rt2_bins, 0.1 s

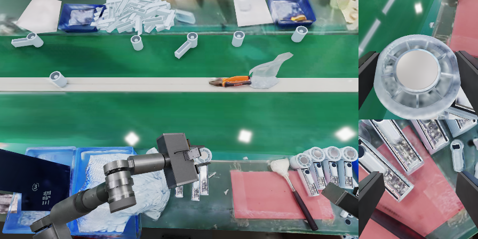R 380 -554 118, 35 -21 -91, -54 -84 -1, 52. L 478 -124 154, 27 -72 -64, -94 -33 -2, 51. Camera 343 -87 794, 38 7 -92, 6 -100 -6

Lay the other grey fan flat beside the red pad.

0 127 115 125 128 128 123 90 126 114 123 126 127 127 226
